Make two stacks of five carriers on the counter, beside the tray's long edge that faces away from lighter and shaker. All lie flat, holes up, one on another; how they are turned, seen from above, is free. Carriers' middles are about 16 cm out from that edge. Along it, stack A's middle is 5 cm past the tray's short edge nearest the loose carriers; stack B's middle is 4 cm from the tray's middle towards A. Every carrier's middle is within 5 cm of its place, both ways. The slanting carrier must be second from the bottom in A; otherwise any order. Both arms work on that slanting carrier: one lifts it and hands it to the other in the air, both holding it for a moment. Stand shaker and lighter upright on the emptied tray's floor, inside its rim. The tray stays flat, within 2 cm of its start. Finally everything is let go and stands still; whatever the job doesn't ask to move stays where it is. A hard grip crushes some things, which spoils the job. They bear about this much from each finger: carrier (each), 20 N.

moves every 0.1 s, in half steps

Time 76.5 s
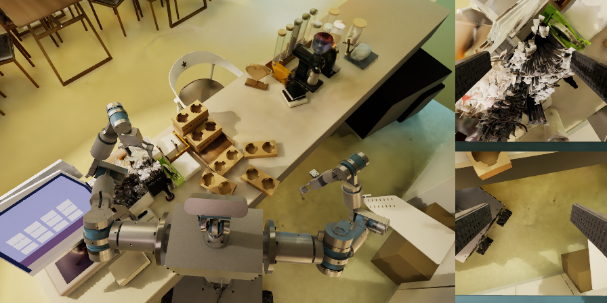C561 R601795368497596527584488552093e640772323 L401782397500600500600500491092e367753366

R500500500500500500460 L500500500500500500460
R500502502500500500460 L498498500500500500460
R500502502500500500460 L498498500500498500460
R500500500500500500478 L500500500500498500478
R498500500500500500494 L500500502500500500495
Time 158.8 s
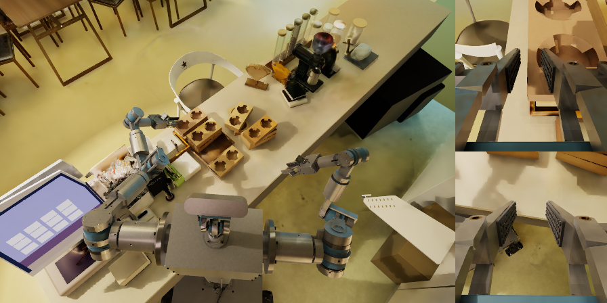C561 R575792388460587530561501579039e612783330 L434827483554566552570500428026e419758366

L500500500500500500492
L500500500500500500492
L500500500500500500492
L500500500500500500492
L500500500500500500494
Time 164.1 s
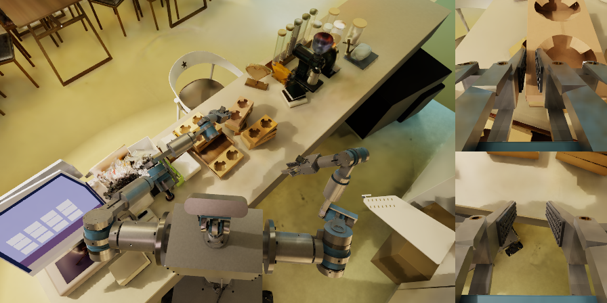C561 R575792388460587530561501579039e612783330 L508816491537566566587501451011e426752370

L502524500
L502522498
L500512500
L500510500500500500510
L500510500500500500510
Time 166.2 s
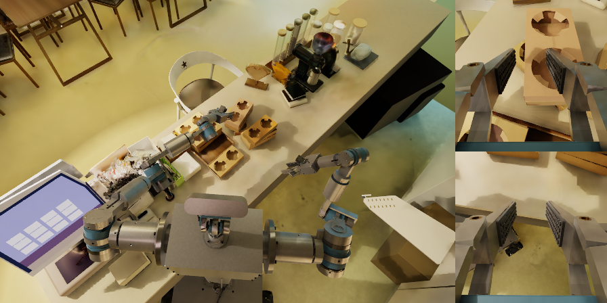C561 R575792388460587530561501579039e612783330 L508811489538565566587499451039e422753371

L498470502
L498480500
L500492500
hold
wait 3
L490504501e492502501
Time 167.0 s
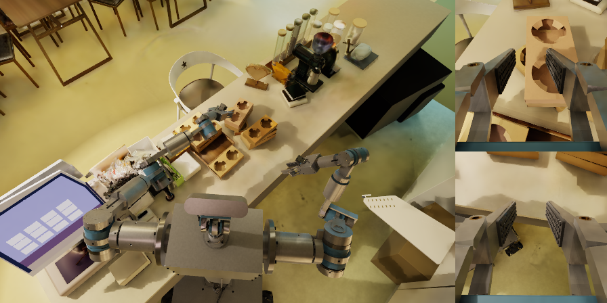C561 R575792388460587530561501579039e612783330 L508808489538565566587499451039e419752372

L464514499496502502500e472506504
L430528497490504505500e448506508
L403536491486504505500e427504511
L386538482484508507500e408504509
L379538467482512507500e396502503
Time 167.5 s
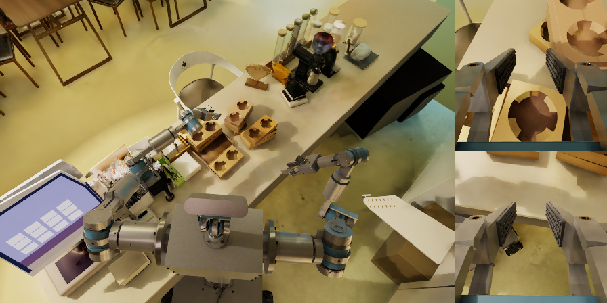C561 R575792388460587530561501579039e612783330 L486815486538573557583499445039e403753374

L380532452480514505500e388498498
L387522440482518503500e387492492
L399512431484520501500e389490486
L412506426486522501500e401486483
L433500431488520501500e418484482
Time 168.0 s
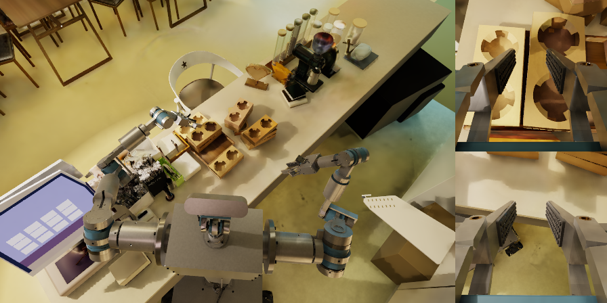C561 R575792388460587530561501579039e612783330 L462818471544581539573493432039e377751372

L450498445490514499500e441486484
L471498466494508498500e463492491
L489500487e486496495
hold
hold
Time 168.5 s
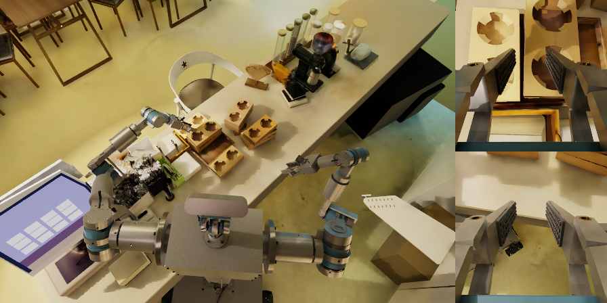C561 R575792388460587530561501579039e612783330 L455818463547582532568490427040e369749370

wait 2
L498512498502502500500
L498524498
L498526496502500498500
L500526500
L500530502
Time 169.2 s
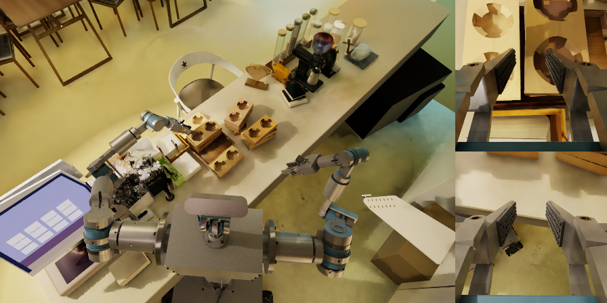C561 R575792388460587530561501579039e612783330 L455824463548581533567490426040e368752368

L500528504
L504526502e516522497
L502514500500500500495e512518497
L502506500500500500495
L500500500500500500492
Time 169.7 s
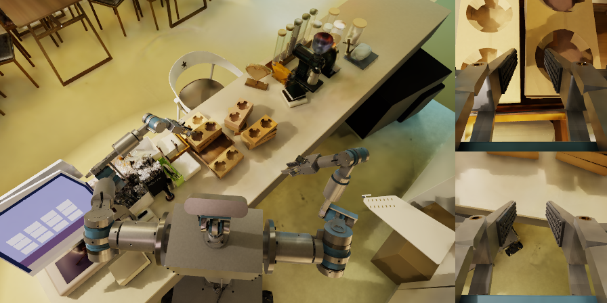C561 R575792388460587530561501579039e612783330 L455828463548581533567490427035e370755367

L500500500500500500492
L500500500500500500492
L500500500500500500492
L500500500500500500492
L500500500500500500492
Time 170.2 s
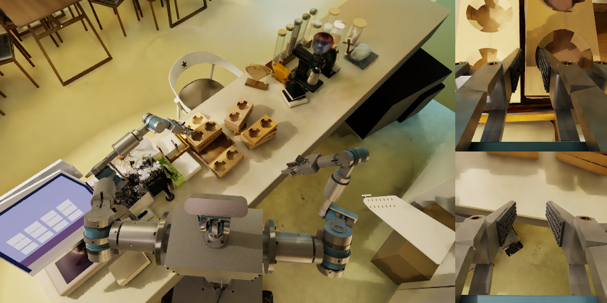C561 R575792388460587530561501579039e612783330 L455828463548581533567490427020e370755367

L500500500500500500492
L500500500500500500492
L500500500500500500494
hold
hold
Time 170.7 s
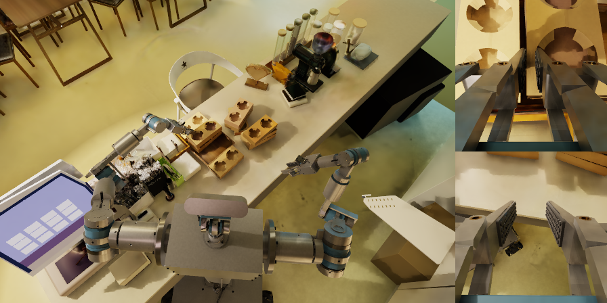C561 R575792388460587530561501579039e612783330 L455828463548581533567490427011e370755367

hold
hold
L500488500
L500476500
L500472500
L500470500
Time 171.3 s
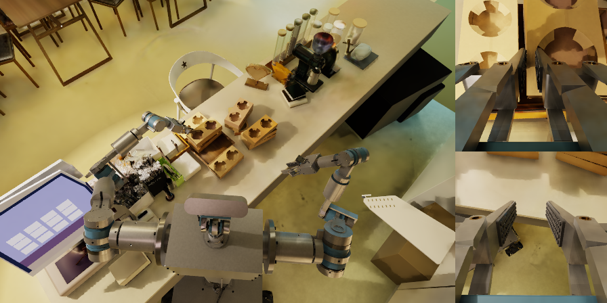C561 R575792388460587530561501579039e612783330 L455824462548581533567490426011e370754368

L500470500
L500476502
L500476502
L500474500
L500472500
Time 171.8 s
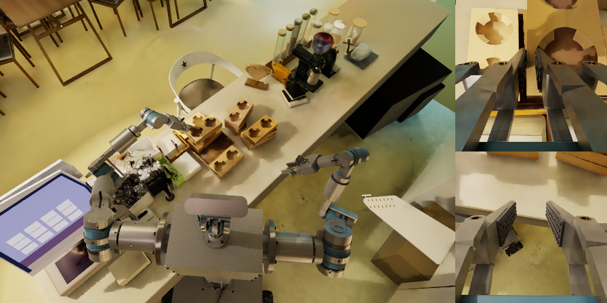C561 R575792388460587530561501579039e612783330 L455818463548581533567490426011e369751369

L500470500
L500470500
L500476500
L500476500
L500472500
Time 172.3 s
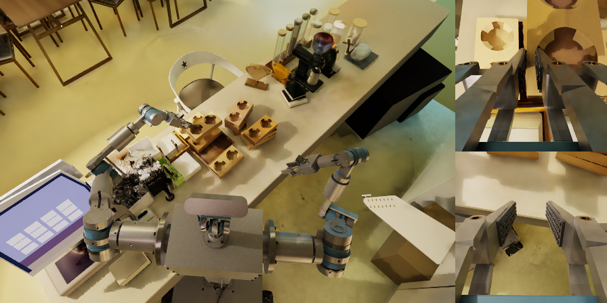C561 R575792388460587530561501579039e612783330 L455811462548581533567490426011e368748370

L500470500
L500472500
L500472500
L500476502
L500486502
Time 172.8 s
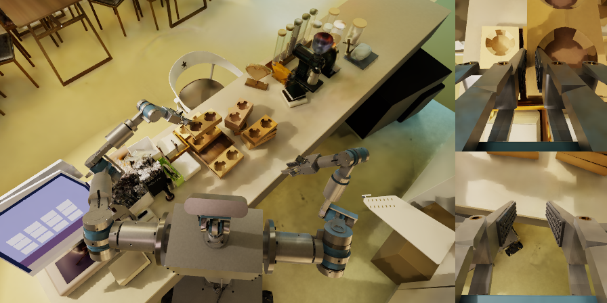C561 R575792388460587530561501579039e612783330 L455804463548581533567490426011e368745371

hold
hold
hold
L512502505e510500505
L543508517500498500500e537506513
L586514528502496498500e572510521
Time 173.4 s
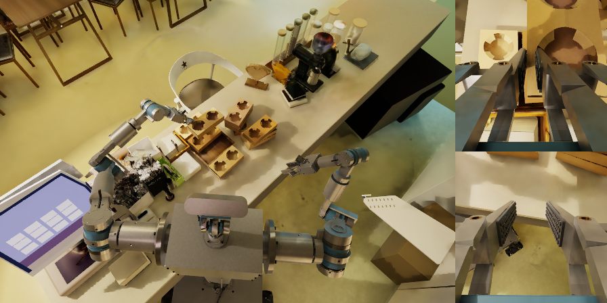C561 R575792388460587530561501579039e612783330 L461805465548581533568490427011e375745372

L627518533506496496500e602512525
L659516531508496497500e626510523
L682510521510498499500e646500518
L697498506512500499500e653492507
L696488490512502499500e650486493
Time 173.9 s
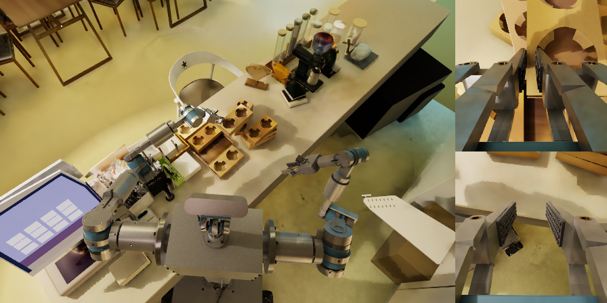C561 R575792388460587530561501579039e612783330 L505808471548578541570494429011e408746376

L685478477514506499500e639480484
L660472470514506499500e615478478
L622474471510506499500e587480478
L573482479506504500500e551488484
L527492490e518496495
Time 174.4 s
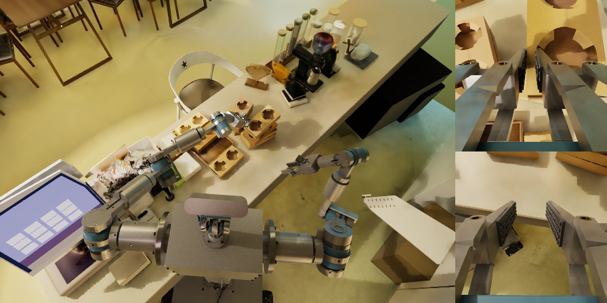C561 R575792388460587530561501579039e612783330 L537803464550573546568500426011e432741372

hold
hold
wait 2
L498512498
L498524498
L496528496
